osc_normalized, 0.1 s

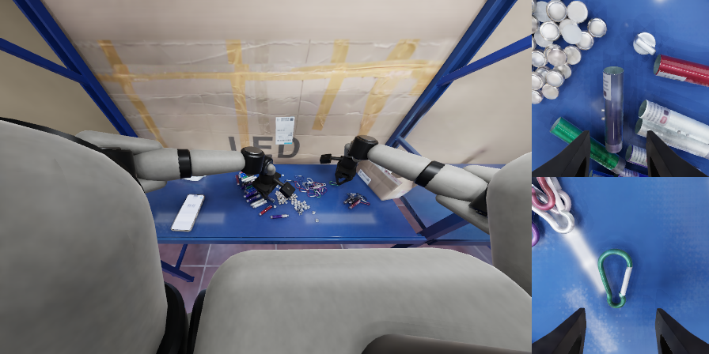R 511 -277 34, 0 0 -100, 90 -44 0, 42. L 436 53 37, 0 1 -100, -80 60 0, 33. Base. Camera 67 59 531, 68 -1 -73, -1 -100 0

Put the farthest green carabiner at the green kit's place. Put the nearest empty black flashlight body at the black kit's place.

[0.014, 0.014, -0.014, 0.003, -0.002, 0.004, 0.06, -0.016, -0.034, -0.015, 0.000, 0.000, 0.000, 0.26, 0.000, 0.000, 0.000]
